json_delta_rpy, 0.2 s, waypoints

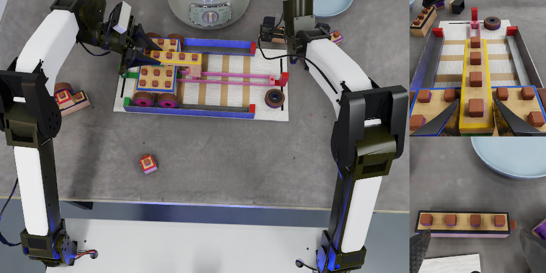R 578 -234 80, 70 -10 -71, -13 -99 0, 87. L 471 114 105, -4 -87 -49, -100 4 1, 31. Camera -2 -28 795, 35 2 -94, 3 -100 -1

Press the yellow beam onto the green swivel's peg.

{"right": {"position": {"x": 0.0, "y": 0.3, "z": -0.1}, "grip": 1.00}, "left": {"position": {"x": -1.1, "y": 8.7, "z": -3.0}, "rotation": {"roll": 0.2, "pitch": -0.1, "yaw": 0.0}, "grip": 0.00}}
